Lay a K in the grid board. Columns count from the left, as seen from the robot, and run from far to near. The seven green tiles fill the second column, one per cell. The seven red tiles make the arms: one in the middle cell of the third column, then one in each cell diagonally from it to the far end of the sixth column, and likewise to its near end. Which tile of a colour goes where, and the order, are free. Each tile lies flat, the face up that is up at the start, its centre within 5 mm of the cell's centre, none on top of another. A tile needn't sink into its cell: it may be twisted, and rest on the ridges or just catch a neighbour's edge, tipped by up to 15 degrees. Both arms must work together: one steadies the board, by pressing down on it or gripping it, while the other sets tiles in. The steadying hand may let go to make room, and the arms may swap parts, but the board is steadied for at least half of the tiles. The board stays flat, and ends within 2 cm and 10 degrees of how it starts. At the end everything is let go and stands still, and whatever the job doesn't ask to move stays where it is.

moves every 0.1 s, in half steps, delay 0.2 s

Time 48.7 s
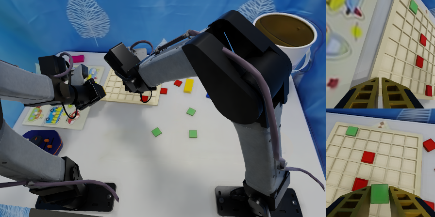C556 R471630370495573568600500508023 L440636356535574557583447519002

R445488578501516503500 L498508495
R448488577501516503500 L498508495
R465488556503512504500 L498508495
R475488546504510504500 L498508495
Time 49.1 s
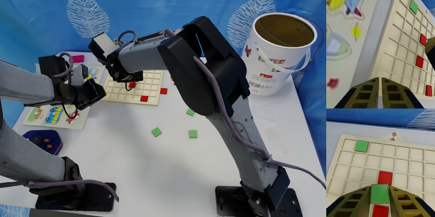C556 R461632380501575566600497502023 L440636356535574557583447519002

R482488540504510502500 L500508496
R478490543502510501500 L500508496
R480496544502510501500 L498508495
R487496534503508504500 L498508495
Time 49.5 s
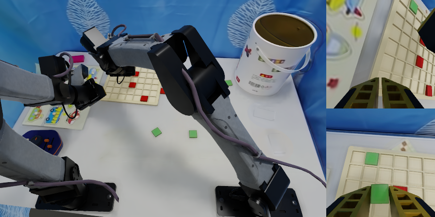C556 R457631385503575566600497498023 L440636356535574557583447519002

R492496529503506504500 L498508495
R493494528502506501500 L498508495
R494492526 L498508495
R497498523 L498508495
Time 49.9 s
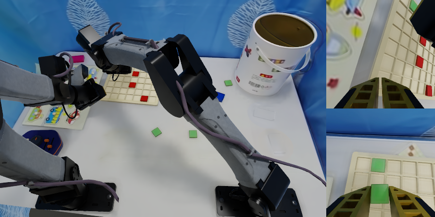C556 R454632388505576565600497497023 L440636356535574557583447519002

R502500519 L498508495
R503504517 L498508495
R504506515 L498508495
R506510514 L498508495
